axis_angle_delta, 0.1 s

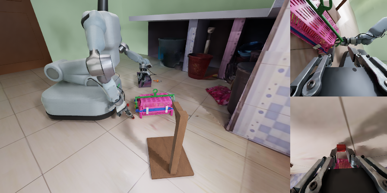R 196 -201 17, 43 25 -87, -50 87 0, 27. L 257 17 228, -12 -88 -47, -55 -34 76, 41. Camera 328 -1060 712, -2 87 -49, 100 3 0

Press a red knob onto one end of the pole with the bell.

right position: -0.1 -0.1 0.1; rotation: 0.74 0.05 -0.67 0.1; gripper: 0.0
left rotation: -0.61 -0.75 0.26 0.1; gripper: 4.2
